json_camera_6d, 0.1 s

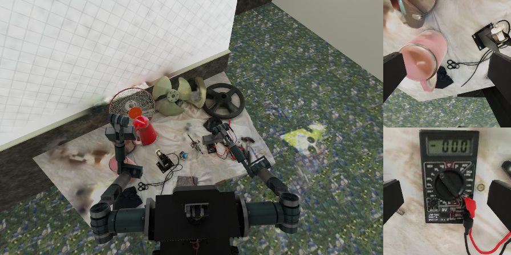R 152 126 1580, -2 37 93, 98 -16 9, 80. L -398 91 1231, -2 50 87, 100 -4 5, 79. Camera 1506, -1 -49 -87
{"right": {"position": [0.152, 0.126, 1.580], "rotation": [-0.183, -0.915, 0.360, 0.983, -0.163, 0.085], "gripper": 0.080}, "left": {"position": [-0.398, 0.091, 1.231], "rotation": [-0.062, -0.868, 0.493, 0.998, -0.044, 0.049], "gripper": 0.079}}

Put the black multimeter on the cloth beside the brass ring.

{"right": {"position": [0.152, 0.125, 1.577], "rotation": [-0.177, -0.915, 0.363, 0.984, -0.159, 0.080], "gripper": 0.080}, "left": {"position": [-0.398, 0.091, 1.231], "rotation": [-0.061, -0.867, 0.494, 0.998, -0.043, 0.048], "gripper": 0.080}}
